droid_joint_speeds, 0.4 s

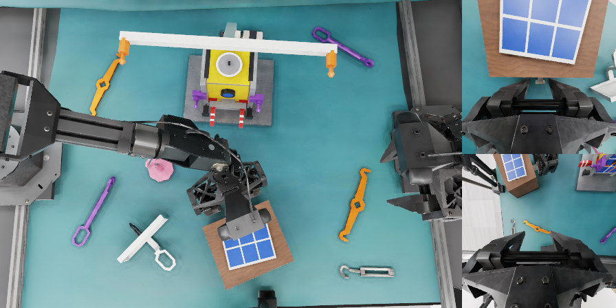R joints 25 -44 45 -4 64 29, -83 -266 209, -13 39 -91, 99 0 -14, 63. L joints -6 28 3 -23 52 76, -105 -5 29, -31 -12 -94, -37 93 1, 46. Camera -150 0 778, 20 -1 -98, -2 -100 0

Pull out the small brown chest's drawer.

[0.00, 0.00, 0.00, 0.00, 0.00, 0.00, 0.00, 0.00, 0.01, 0.00, 0.00, -0.01, 0.00, 0.29]
